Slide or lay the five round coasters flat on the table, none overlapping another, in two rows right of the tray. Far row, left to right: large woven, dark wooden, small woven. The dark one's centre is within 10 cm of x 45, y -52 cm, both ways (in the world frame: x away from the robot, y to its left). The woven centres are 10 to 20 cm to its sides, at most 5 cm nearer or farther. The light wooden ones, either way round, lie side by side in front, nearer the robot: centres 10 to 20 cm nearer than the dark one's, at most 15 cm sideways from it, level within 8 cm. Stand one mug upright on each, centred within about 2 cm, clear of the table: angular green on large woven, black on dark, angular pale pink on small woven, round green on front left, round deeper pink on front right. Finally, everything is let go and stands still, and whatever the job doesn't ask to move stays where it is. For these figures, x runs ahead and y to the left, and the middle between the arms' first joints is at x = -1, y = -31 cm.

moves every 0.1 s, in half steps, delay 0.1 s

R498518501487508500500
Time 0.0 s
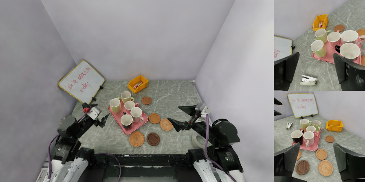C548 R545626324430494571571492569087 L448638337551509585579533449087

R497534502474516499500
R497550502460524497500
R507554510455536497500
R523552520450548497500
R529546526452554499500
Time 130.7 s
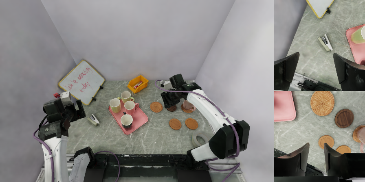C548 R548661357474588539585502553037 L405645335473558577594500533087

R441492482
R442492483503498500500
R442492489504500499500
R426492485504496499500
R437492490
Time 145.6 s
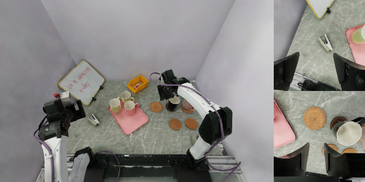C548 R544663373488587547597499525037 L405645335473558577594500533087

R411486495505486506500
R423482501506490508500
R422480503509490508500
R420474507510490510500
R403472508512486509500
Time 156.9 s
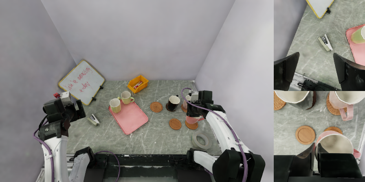C548 R586674347496583556600502504007 L405645335473558577594500533087

R525528516512504496495
R514514522515500496495
R509512518512498496495
R506510518510498497495
R506510515510498497495
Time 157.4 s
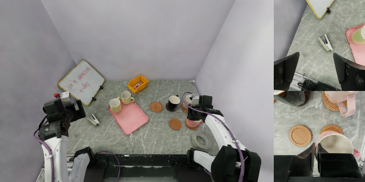C548 R588682346498583556600502501007 L405645335473558577594500533087

R508510514509500498495
R508510514509500498495
R509510516508500497495
R508512514508500497495
R508516511
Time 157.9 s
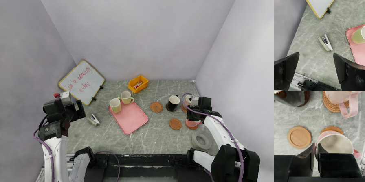C548 R588684347498581558600502502007 L405645335473558577594500533087

R509516506
R508516504
R507516500499502498532
R507516500499502498532
R507516500499502498527
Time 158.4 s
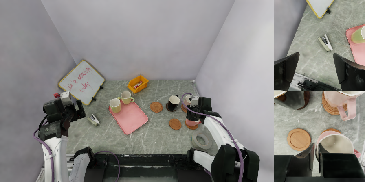C548 R589684348498580560600501502023 L405645335473558577594500533087

R506514495
R505516494
R506516491
R506516491
R506516491
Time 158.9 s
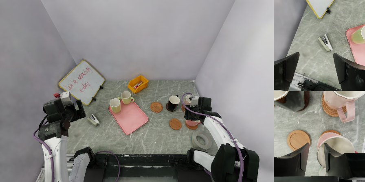C548 R589684349498579561600501502038 L405645335473558577594500533087

R506516491
R506516491
R506514491
R505508494
R503502498
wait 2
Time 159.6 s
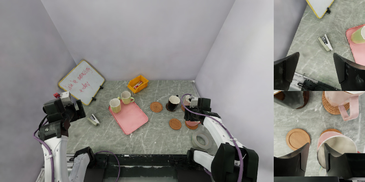C548 R589686348498580560600501502038 L405645335473558577594500533087

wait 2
R503476488 L516504518500506500500
R502452476 L532508536498512501500
R502426463 L547512555498518501491
R503402460 L548516567497518500491
R504390459 L546514571500516500493
R500418463 L531508557503510500500
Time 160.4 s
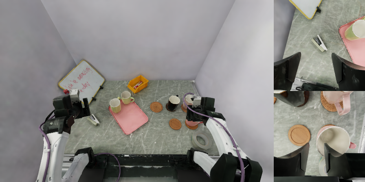C548 R590677344500579561600499501038 L413648342483561577598501520078

R499436456494500505500 L535504559504510499494
R501446452492502506500 L540504563506512501494
R504438449495504506500 L553504573504518499495
R500444463 L540498560507514500500
R505454464501510504500 L537494562509512498493
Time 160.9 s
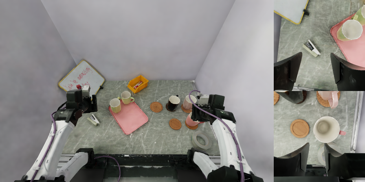C548 R592666338502580560600499497038 L423653353493564576600502507072

R513468460500518503500 L543488567509516498494
R523472455500528503500 L557482579512522499495
R519470466502524503500 L545482566510516497500
R524470465502528503500 L548484567510518497494
R528470464502532503500 L551482567510522497494
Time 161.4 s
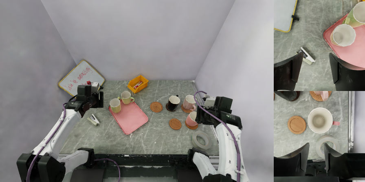C548 R596663331508580559599499488038 L430657363500566575600502498066

R536468458502538503500 L566482581510528497495
R526472468502530503500 L555484566509524498500
R523472470502528503500 L555486563509524498493
R523472470502528503500 L558482567509526498494
R526470465504532502500 L567482579510530497495
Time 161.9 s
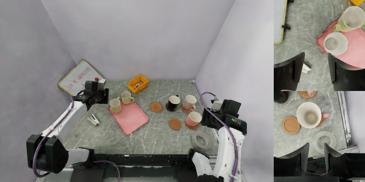C548 R601661325518580557596499471038 L438659373509567574599502487057

R520470473504526502500 L555484563508524497500
R508474484504516502500 L557490562508526497494
R500476493504508502500 L560488563508528497494
R498478497504506502500 L572486576508532497495
R498478497504506502500 L560488560508526497500
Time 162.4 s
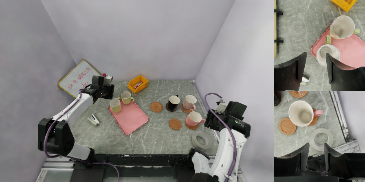C548 R605660322523581554592499462038 L448660384519567572597501474049

R499478498506506501500 L561492557506528498493
R499478498506506501500 L562490559505528496494
R499478498506506501500 L571490574505532496495
R499478498506506501500 L558494557505526496500
R499478498506506501500 L554510545502526499494
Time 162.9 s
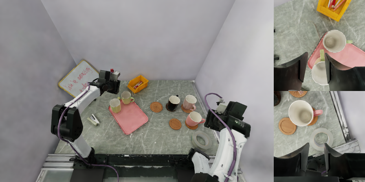C548 R605660322523581554592499461038 L458661397529567569592501461043

R499480498506506501500 L549512535500526497495
R499486498 L553508543503526498500
R499496498 L549510538502524496500
L539510526500520497500
L530508517503516498500
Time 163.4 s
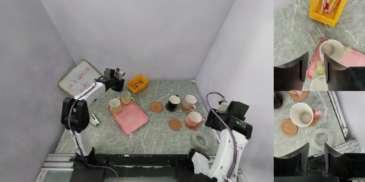C548 R605657321525579556591500459038 L464666404536568564587500452038

L523506510505512496500
L519506506505510496500
L518510507505508496500
L517520502502508496500
L514528499499508498500
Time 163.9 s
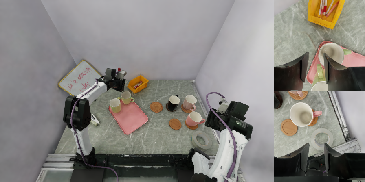C548 R605657321525579555591500459038 L466667406538566565586501449038

L515536496499508498500
L513530498499506498500
L514522495499506498500
L513514498499506498500
L512510499499506498500
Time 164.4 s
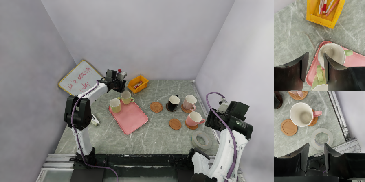C548 R605657321525579556591500459038 L467670406538566564586500449038

L510512497499506498500
L510512497499506498500
L510510497499506498500
L510510497500506497500
L510510497499506498500
L510510497499506498500
L510510497499506498500
L510510497499506498500
L510510497499506498500
L510510497499506498500
L518524497499508498500
L524538499498510497500
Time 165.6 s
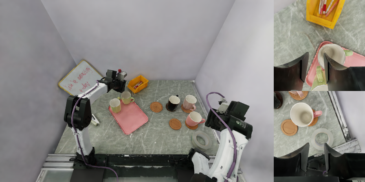C548 R605657321525579556591500459038 L467670407538566564586500448038

L523558500498510497500
L519572498499508498500
L510570497
L507560500
L509530506505502496500
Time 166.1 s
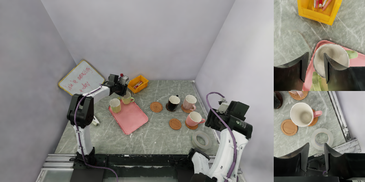C548 R605657321525579556591500459038 L469682405541568561584499446038

L507508510505502496500
L508498507505502496462
L505496504503502498462
L506498501503502498475
L504500499502502499489
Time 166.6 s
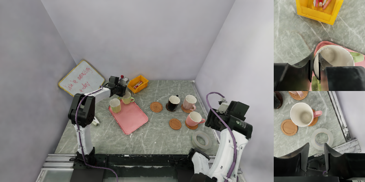C548 R605657321525579556591500459038 L469685406541567562584499445011

L504498499500502497489
L504498499500502497489
L506474501
L506448501
L516406495
L528362491503506498490
L556360485508508494490
L575374476512512493490
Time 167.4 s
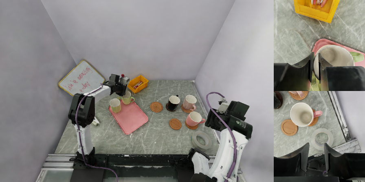C548 R605657321525579556591500459038 L472678405541570558582498443011

L584400459511512494490
L559416465508506494490
L558416471510504493490
L559410478516502491490
L570406477517502490490
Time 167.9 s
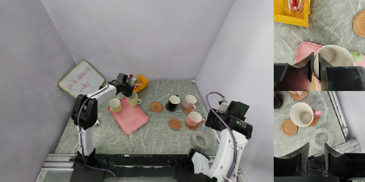C548 R605657321525579556591500459038 L486678397546573551576497435011

L559404485519500488490
L568404481518502487490
L570404483518502487490
L577404479518502487490
L564404489518502487490
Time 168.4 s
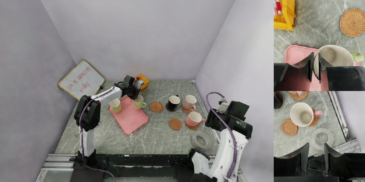C548 R605657321525579556591500459038 L497677390548574548572498430011

L571410484516502485490
L570418483515502486490
L576424478513502488490
L564428485512500489490
L570434483510500487490
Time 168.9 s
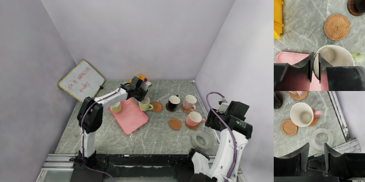C548 R605657321525579556591500459038 L511673383552571546566500425011

L572444483509500488490
L579454478507500490490
L566458485506500491490
L568456481506500491490
L571452481506500491490
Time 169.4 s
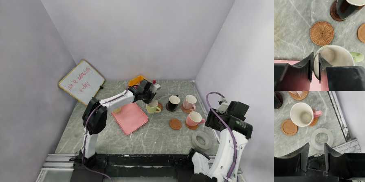C548 R605657321525579556591500459038 L526672375556571543561500420011

L580448480507500490490
L566448485507498490490
L569452478504498489490
L570454477504498489490
L580452477504498489490
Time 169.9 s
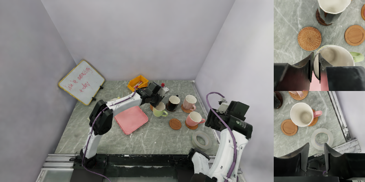C548 R605657321525579556591500459038 L537672370558571540557500418011

L565452483506496488490
L569452478504498489490
L569452478504496489490
L580448480504496489490
L566450485504496489490
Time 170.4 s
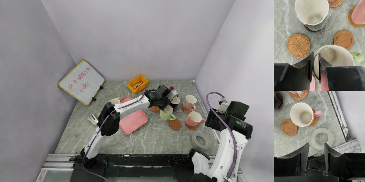C548 R605657321525579556591500459038 L550672363560570538553500415011

L566456478503496490490
L564462475503496490490
L575462473503496490490
L558460481503496490490
L540472487503494490490
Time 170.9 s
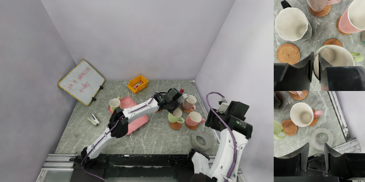C548 R605657321525579556591500459038 L565672358562569537550501414011

L521486494502490493490
L503492510502486493490
L498502524504484492490
L493512528506484491490
L495500524506488488490
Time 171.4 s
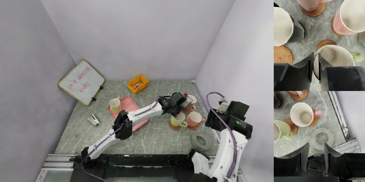C548 R605657321525579556591500459038 L568680354559572535550501413011

L506468521510490480490
L500500500500500500490
L500500500500500500490
L502490496
L498490501
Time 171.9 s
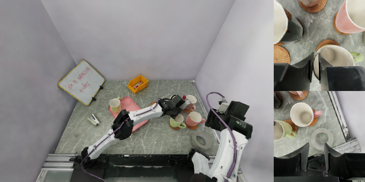C548 R605657321525579556591500459038 L568683354560572536551501414011

L497490500
L497490500
L497490500
L497488500
L497488500498500501526
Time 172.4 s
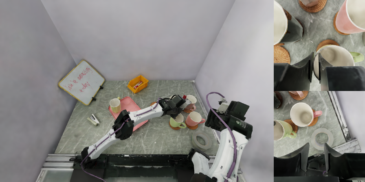C548 R605657321525579556591500459038 L568684354559572536551501414011

L496488498500500500526
L496490501500500500524
L494492499
L494492499
L494492499
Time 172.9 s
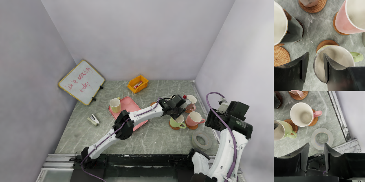C548 R605657321525579556591500459038 L568683354559572535550501414036

L494492499
L485468494
L475444486
L458402474
L442356463
L452352469
L427350480504494495500
L402372493504488495500
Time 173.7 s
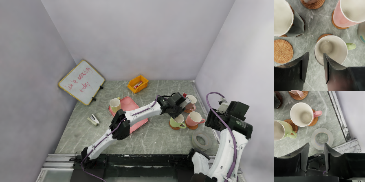C548 R605657321525579556591500459038 L564673351558573535550501413036

L380416507502482499500
L378438521503478498500
L390446543504474492500
L421454545507476490500
L427458543509476488500
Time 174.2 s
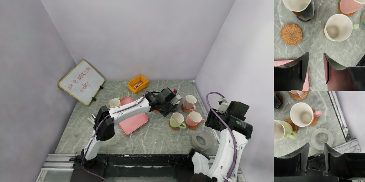C548 R605657321525579556591500459038 L544665350554576536555501416036

L423458538509478488500
L409456539509476488500
L423448538509478488500
L423444543510476487500
L421450542510476487500
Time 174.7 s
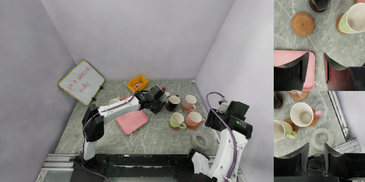C548 R605657321525579556591500459038 L531665355551575542562501422036

L408464537508476491500
L420464533508478491500
L419460536510476490500
L419460536510478490500
L405466537510476493500
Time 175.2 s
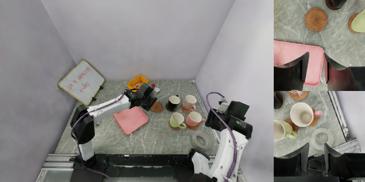C548 R605657321525579556591500459038 L517663360548574548570501428036

L418466534510478493500
L418464531510478493500
L419466529510480493500
L407472533508478494500
L419472529508482494500
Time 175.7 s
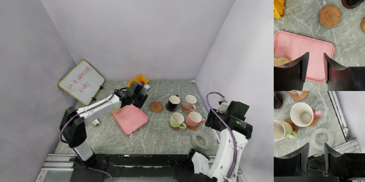C548 R605657321525579556591500459038 L502662365543572554578501437036

L417472530508482494500
L419474526509484496500
L409476526509484496500
L422474523508486497500
L424474525509486496500
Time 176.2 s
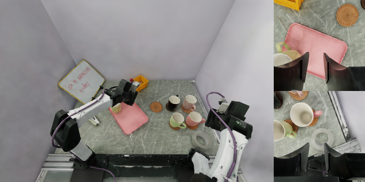C548 R605657321525579556591500459038 L486662371536572560585501448036

L422474523508488494500
L411480525506486495500
L423480521506488495500
L426476521508488497500
L426480518508488497500
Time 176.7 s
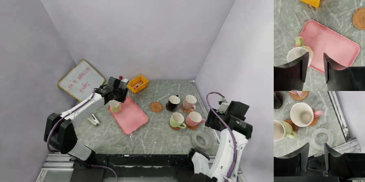C548 R605657321525579556591500459038 L471661376530570564590500457036

L414480519508486497500
L423480518508488497500
L426484518508488497500
L435490517508490497500
L436496515508490497500
